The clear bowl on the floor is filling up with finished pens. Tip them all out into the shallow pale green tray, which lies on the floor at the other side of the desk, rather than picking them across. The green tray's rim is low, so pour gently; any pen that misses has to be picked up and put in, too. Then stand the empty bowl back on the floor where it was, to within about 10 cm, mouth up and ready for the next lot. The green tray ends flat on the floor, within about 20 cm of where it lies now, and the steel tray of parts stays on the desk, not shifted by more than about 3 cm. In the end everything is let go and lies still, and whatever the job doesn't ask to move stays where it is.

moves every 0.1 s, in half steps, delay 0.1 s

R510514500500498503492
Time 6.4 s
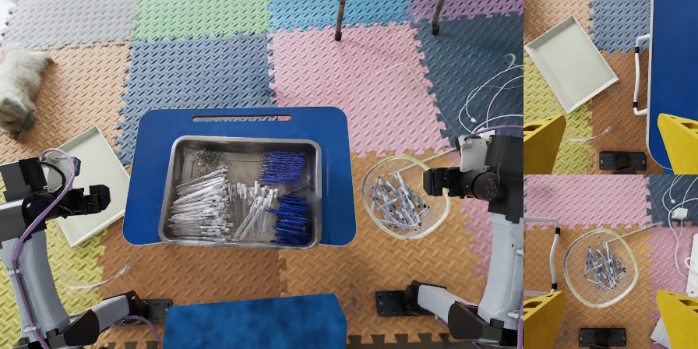C569 R599697327498589546600500504093 L378698320498589546600500505093

R519528498501496504492
R545566496503488510485
R565588495509480515489
R580612496517470519485
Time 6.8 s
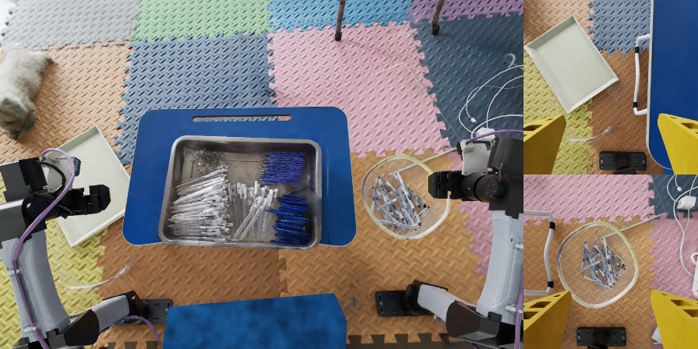C569 R607710325494591541600506501075 L378698320498589546600500505093

R579620504527460519490
R568616513533456517489
R561610523537456515494
R531580537533464510500
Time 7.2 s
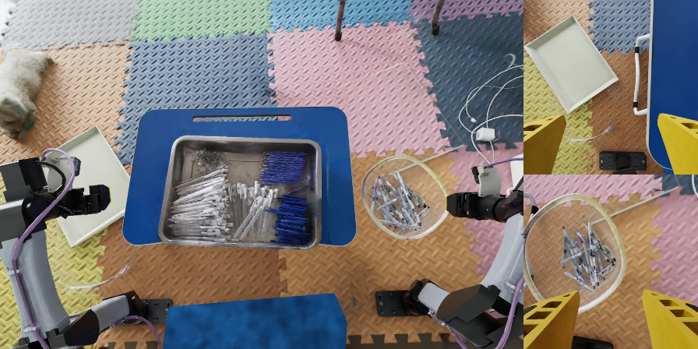C569 R621733321478587544598519511060 L378698320498589546600500505093

R507552542528472504500
R494514538524480499500
R492496526517488499500
R488494517512490503500
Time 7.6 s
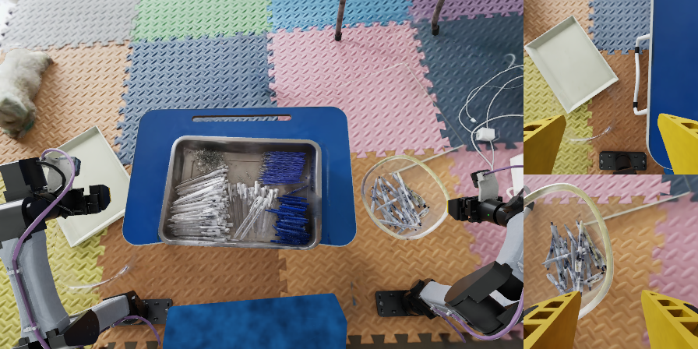C569 R624740325475583550597517520060 L378698320498589546600500505093

R485498509506492505500
R484498505505492506500
R482500503505492506500
R484500502502494506500
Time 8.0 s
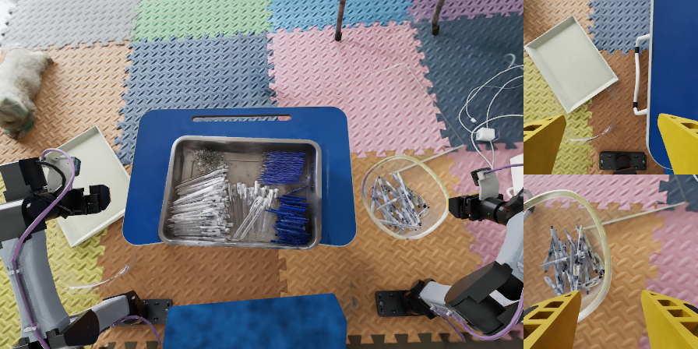C569 R624739326474582551596516522060 L378698320498589546600500505093

R488502501501496504500
R494500499
hold
hold
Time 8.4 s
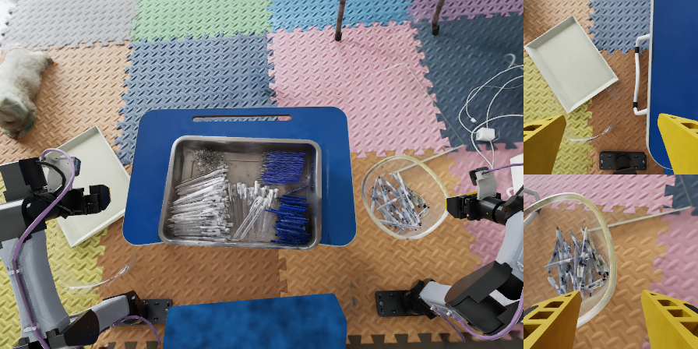C569 R623739327472581552595517525060 L378698320498589546600500505093

hold
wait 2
R492524509498502501495
R486548521498502501495
R477580543500504500487
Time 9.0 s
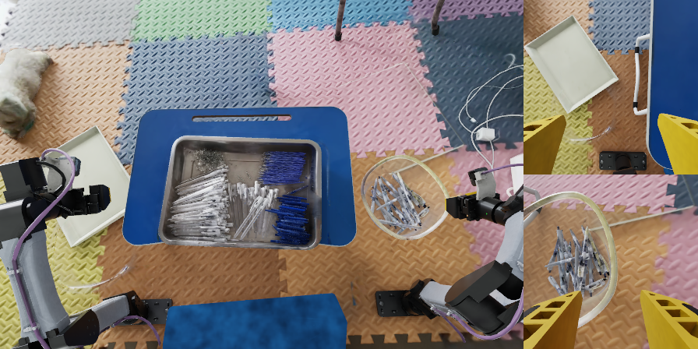C569 R621741327471581551595518525057 L378698320498589546600500505093

R481594563502506499489
R493574563505508494494
R509550561507512489500
R523516546510512487500
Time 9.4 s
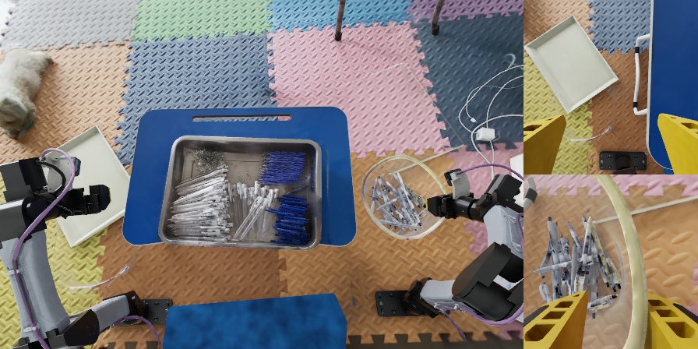C569 R614756332465581546593524528045 L378698320498589546600500505093

R523502533509512488500
R522498521505510491460
R517500512502508493460
R515500509502506493477
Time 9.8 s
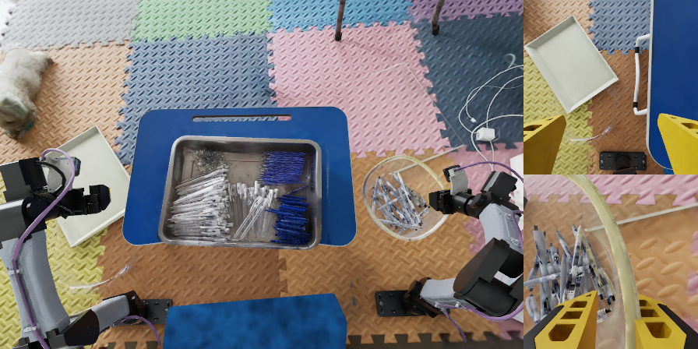C569 R615757336469580551595520526013 L378698320498589546600500505093

R511502504501506494488
R511502504501506494488
R511502504501506494488
R512486506501504494490 L511492501506502501492
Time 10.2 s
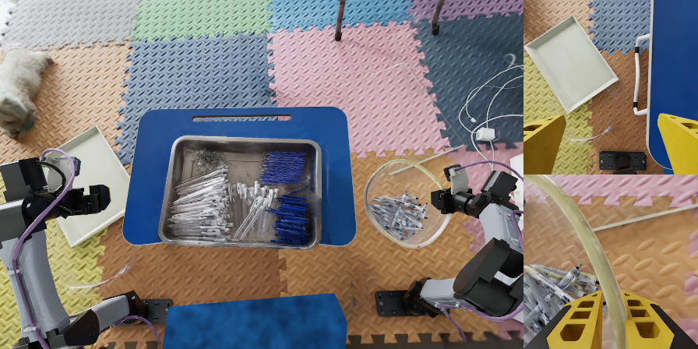C569 R615757336469581551595520525013 L378698320498589546600500505093

R514470505501504494490 L523484500510502500492
R515428503504506495490 L551462501523504500485
R519386505506506495490 L572440502536504500489
R514330505516506498490 L585420502547504499484
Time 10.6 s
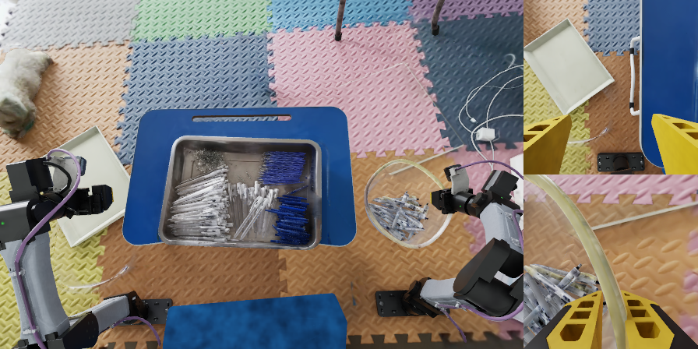C569 R616754336470582549595520525013 L386696320501586551600499499076

R504294499523508500490 L584412504552502498489
R489284486526508505490 L580412509552500495490
R472288476526508510490 L577414514554498494495
R455296471522508516490 L575414518552496492500
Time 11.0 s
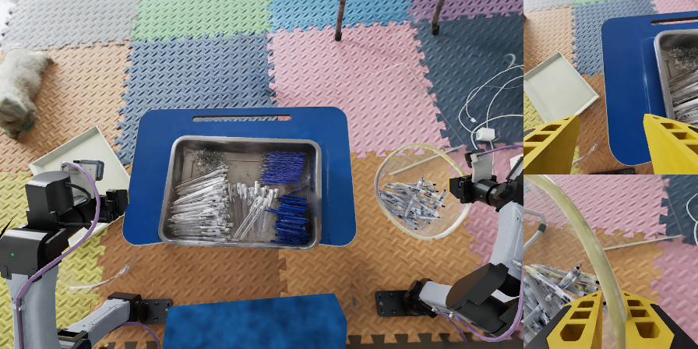C569 R618725337474576559596512526013 L403684319508572568599500489061

R447298470522510518490 L572408518555494490500
R434298470523510520490 L570402519557494489500
R420300468525508519490 L569398517559492488500
R396312467523506520490 L569394515559492485500
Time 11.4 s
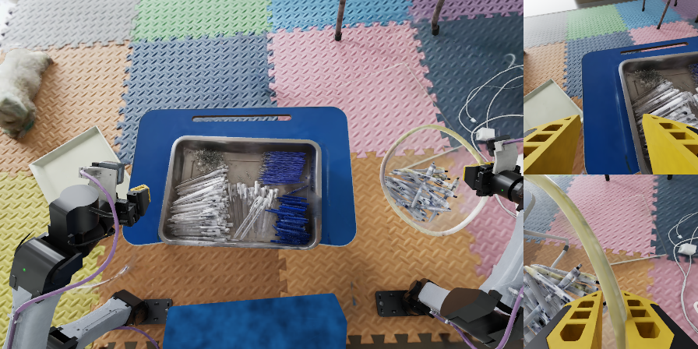C569 R613697335475569568596512524013 L419674319516556581598501480061

R377322466523502520490 L570390512559490482500
R358342463520500520490 L570388512558490480500
R352358463519500515490 L571388511558488480500
R351380464520502513490 L577392511554488481500
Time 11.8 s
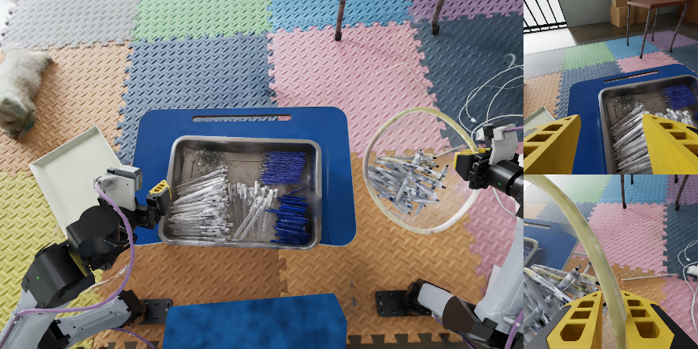C569 R594676334466562571594514532013 L433663318522536591597501476061

R357392469521508511490 L582396508552488482500
R366402474526514508490 L581396503551488484500
R377398484533518507490 L577392498549488482500
R384394497545524509490 L572394495547488482500
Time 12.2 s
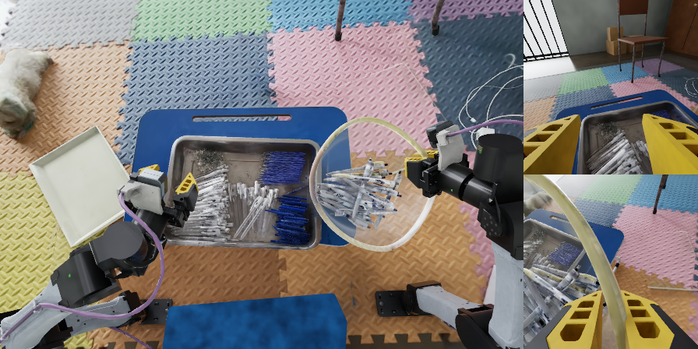C569 R563668326456562565587513547013 L450651318526513596596502474061

R383388512554530511490 L569398492542488483500
R376388523561534516490 L548410490535490483500
R370382525564536521490 L528418491527490482500
R386376525565538528490 L498430494519492483500
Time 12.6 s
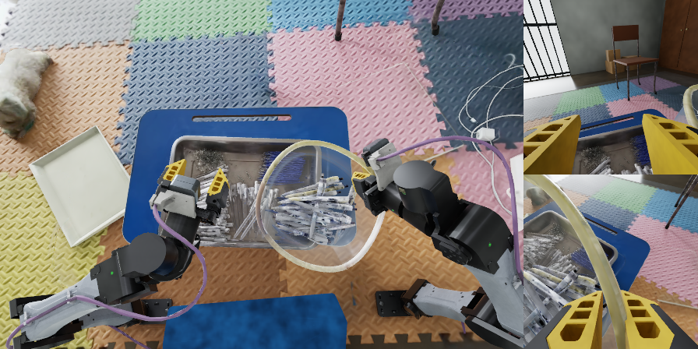C569 R532666319458558569583494556013 L465643317526495597597505475061

R400368522565538535490 L485440494514492482500
R440370524555536541490 L481454495509494485500
R470370520545534546490 L484464495506496488500
R502376522537530547490 L488468494505498491500
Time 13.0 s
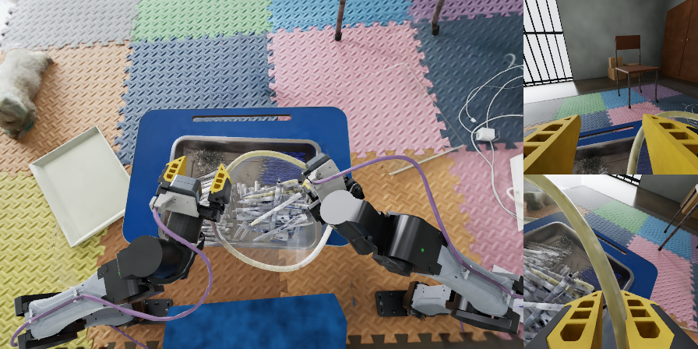C569 R514664318461546580583480552013 L465639317523491597597503477061

R517384519531528547490 L489470496505498491500
R523394517524524544490 L491476495504498492500
R520402513522518541490 L495486496
R519406511519516541490 L499496498
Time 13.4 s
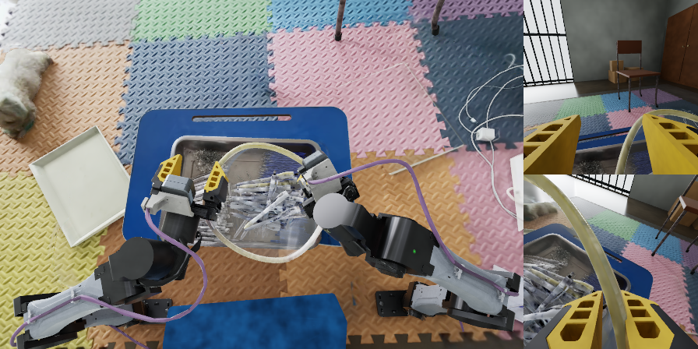C569 R514662320464541584586480547013 L463635316522488597598499478061

R517406509519516541490
R517410509518514539490
R512428509514512535490
R506448505511508527490
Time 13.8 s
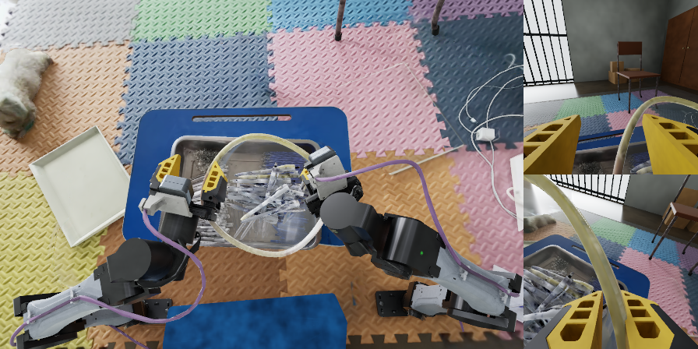C569 R515655321465533588590485542013 L463635316521487597598499478061

R504464502507504519490
R504474499505502514490
R505482496503500510490
R502492496
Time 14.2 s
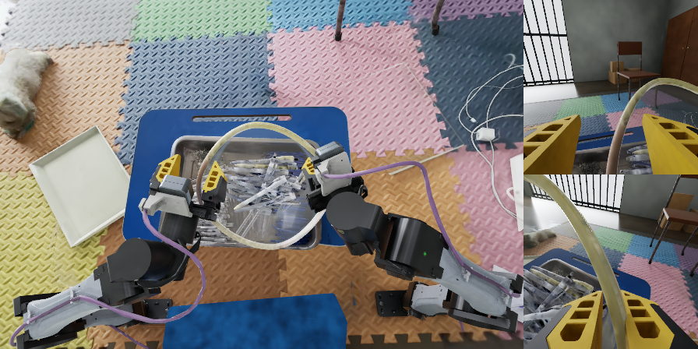C569 R516650322465527590592491539013 L463635316521487597598499478061

hold
R494508499
R493514501498498494490
R494514502498498494490
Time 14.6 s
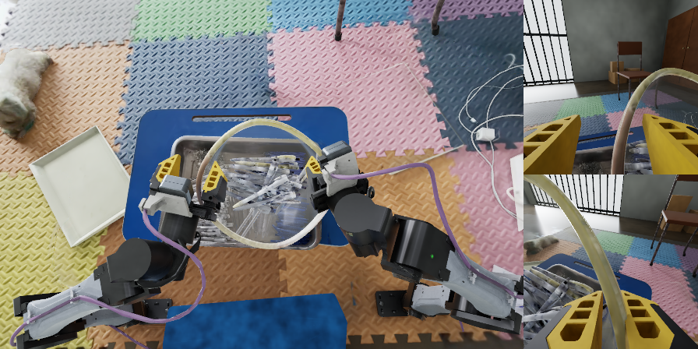C569 R516648321464526590592493539013 L463635316521487597598499478061

R494514502498498494490
R494514502498498494490
R494512502498498494490
R496512501
R496510501
R496510501
R496510501
R496508501
R497508502
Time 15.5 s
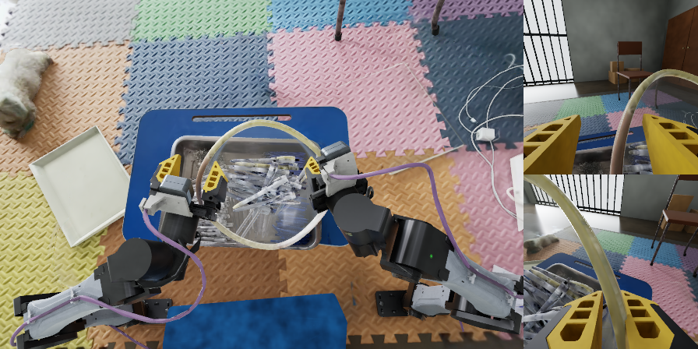C569 R516649321464526589592493539013 L463635316521487597598499478061

R498508501
R498506501
R497506500
R498504501
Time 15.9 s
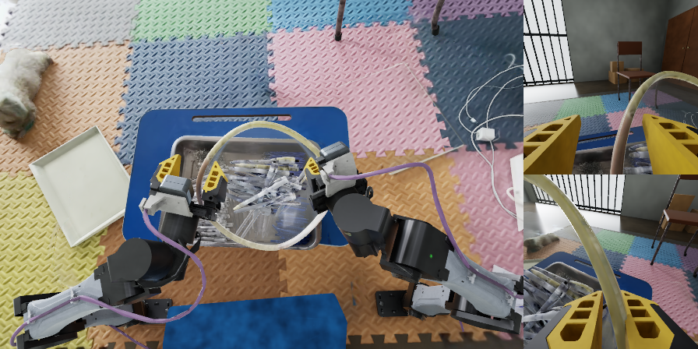C569 R516649321463527589591492540013 L463635316521487597598499478061

R497504502
R497502502
hold
hold
hold
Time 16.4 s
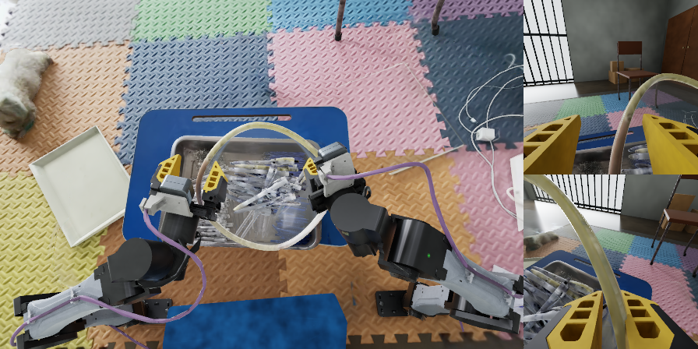C569 R515650321464527589591491540013 L463635316521488597598499478061

R502496499
R502496499
R503496500 L505516506489502506494
R503496500 L509532511480504510494
R503496500 L515556516465506517487
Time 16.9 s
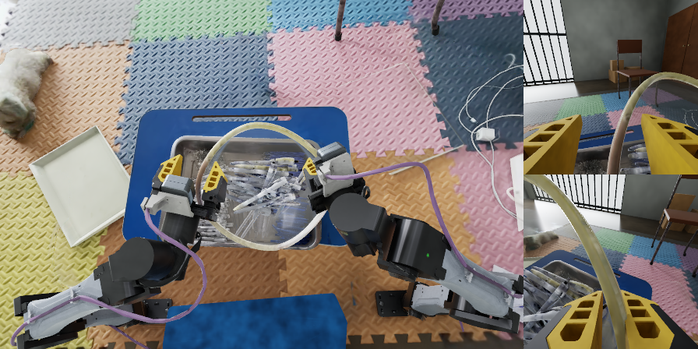C569 R515650322464528589591491540013 L464636316522490597598500478057

R502496499 L516576521454508523490
R502496499 L517584519453508524494
R502496499 L517590515456510524500
R503496500 L511574507466508519500
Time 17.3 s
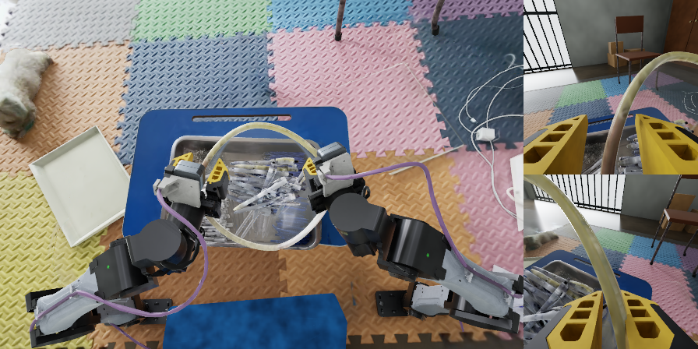C569 R515650322464528589591491540013 L466642319523509597597504477045

R503496500 L504550502479506512500
R502496499 L499526498488504504460
R500494500 L497512500494502499460
R500492500 L497506500496502498477
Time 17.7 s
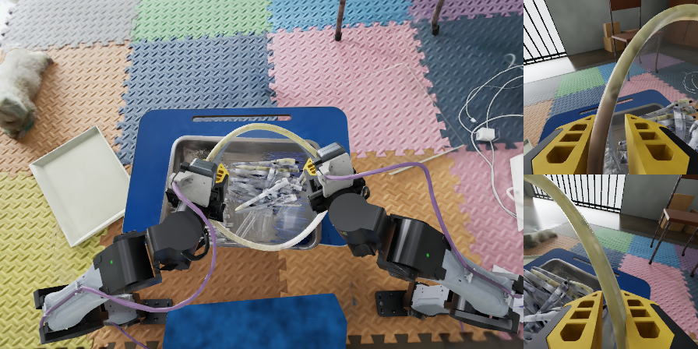C569 R516651321464528589591490539014 L467649320523520595596508475012

R500492500 L499504498497504500489
R499492498 L499504498497504500489
R499494498 L499504498497504500489
R501474489512498509532 L500504497
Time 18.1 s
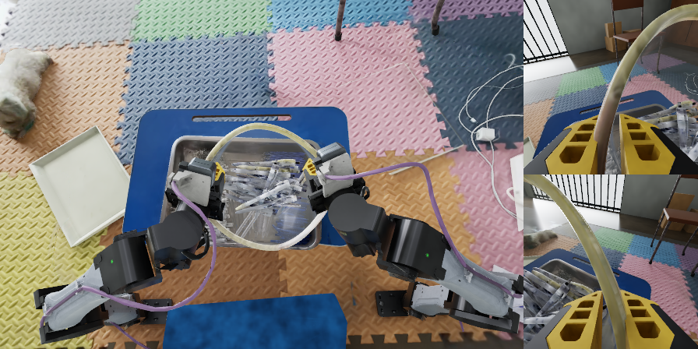C569 R516651322465528589591490539014 L467649320523520595596508475012

R505456481523498513532 L500504497
R511432469540498519539
R521426458551500514516 L498482501505498491490
R518440468548502506508 L484466505509494488490
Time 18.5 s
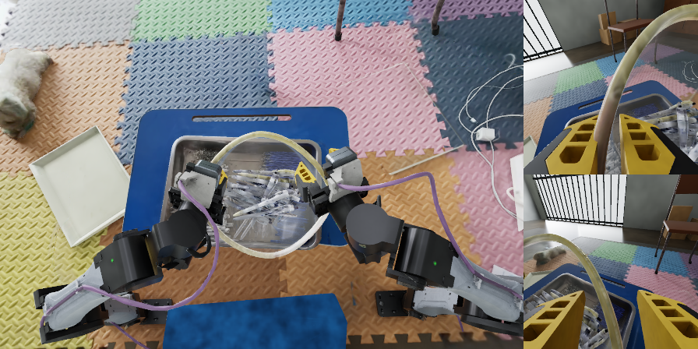C569 R516641317458508590591498542059 L467654319526527593594513469012

R513452480540506502500 L471458505509494488490
R504480495525508493500 L434448516508494491490
R494508499511506484500 L402440523509494495490
R490528503504504479500 L358428529510494500490
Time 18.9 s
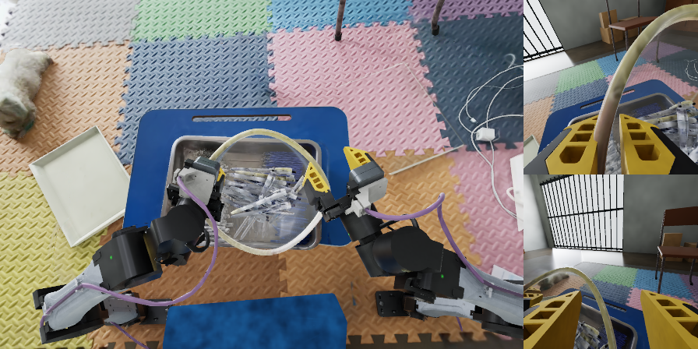C569 R519631314460489591591501541059 L464654322525528593595514471012

R487538503499504476500 L334420527511496504490
R486542501498502474500 L329424524512498509490
R484546502496502472500 L339430521513502513490
R484546502498502474500 L353440520512506516490
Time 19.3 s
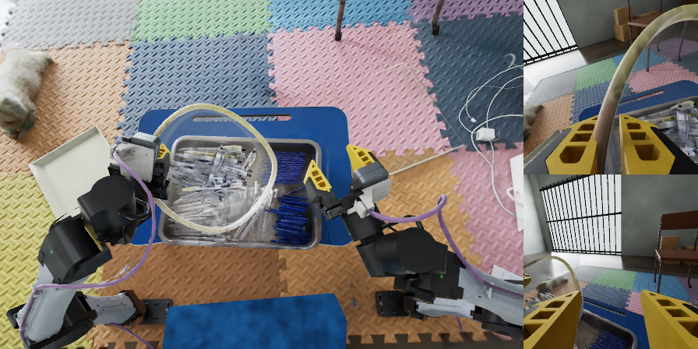C569 R519630314461487591592500539059 L432646331513529595596519481012

R487542503496502478500 L363446520512510519490
R491530502497500482500 L372452521513512520490
R497516502498500491500 L378456521514516522490
R498508501 L386464525514518522490
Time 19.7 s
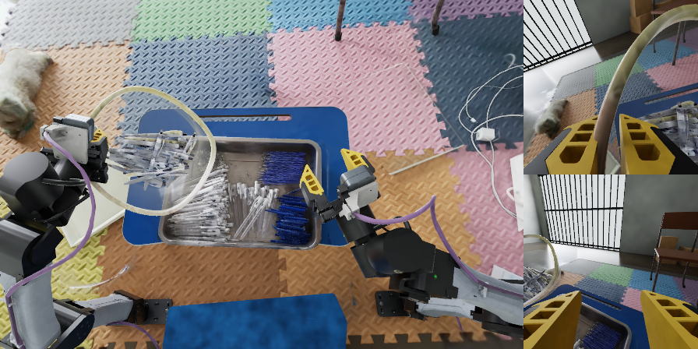C569 R518634314460491591592493539059 L406644336504531595596527488012

L391468529513522523490
L399480543512526526490
L400496557508526527490
L400516567506528528490
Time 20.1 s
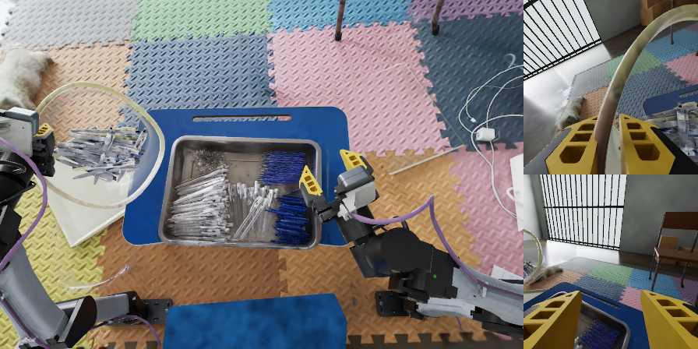C569 R517635314460492591592492539059 L377645341498533594593536489012

L401518571509528531490
L404526572511530534490
R503496500 L406534578511532537490
R503496500 L410554583507532538490
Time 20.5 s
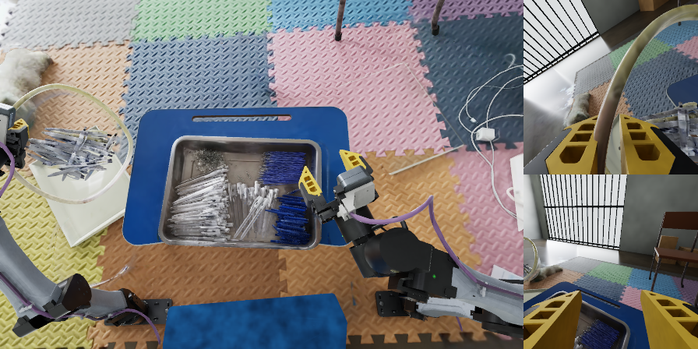C569 R517635314460492591592491539059 L359653348500537593589542483012

R502496499 L409570588505530539490
R502496499 L412580586503530540490
L412584583505530542490
R503496500 L412584583507528542490
